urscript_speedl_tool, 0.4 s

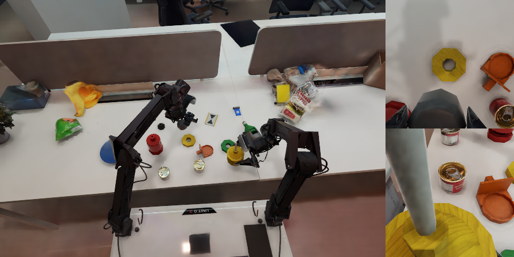R 170 817 412, -86 48 -18, -20 0 98, 74. L -63 734 545, 15 97 20, 87 -4 -49, 48. Camera 913, -2 82 57, 100 2 0

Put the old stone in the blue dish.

speedl(in_tool([0.000, 0.000, 0.000, 0.00, 0.00, 0.00]), a=5) # right
rq_move(161) # right
speedl(in_tool([-0.052, -0.237, 0.042, 0.32, -0.05, -1.26]), a=5) # left
rq_move(246) # left
